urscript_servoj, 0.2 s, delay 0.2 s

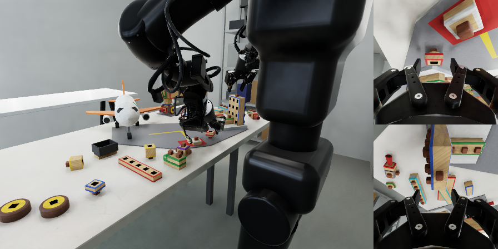R joints 130 0 -79 125 -139 23 -4, 316 -292 167, 41 -27 -87, 53 85 -1, 62. L joints -51 10 6 -84 -65 13 -7, 292 -54 37, 22 -67 -71, 95 31 0, 57. Camera -131 587 296, 62 -73 -29, -77 -64 0
servoj([2.2634, 0.0066, -1.3858, 2.1768, -2.4208, 0.3993, -0.0617]) # right
rq_move(75) # right
servoj([-0.8859, 0.1812, 0.1126, -1.4623, -1.1368, 0.2286, -0.1274]) # left
rq_move(89) # left

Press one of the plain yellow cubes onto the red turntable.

rq_move(71) # right
servoj([-0.8711, 0.1595, 0.1213, -1.4237, -1.1213, 0.2046, -0.1188]) # left
rq_move(203) # left
